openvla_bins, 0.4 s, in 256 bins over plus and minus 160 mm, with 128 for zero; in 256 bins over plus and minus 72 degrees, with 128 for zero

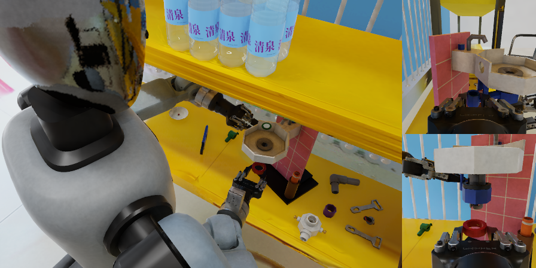R 184 113 1001, 46 -46 76, 88 33 -33, 44. L 197 -6 1005, 81 56 -18, -55 60 -59, 25. Camera 924, 0 -70 -71

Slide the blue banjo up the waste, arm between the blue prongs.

128 124 123 128 132 132 81 128 124 123 128 128 128 36
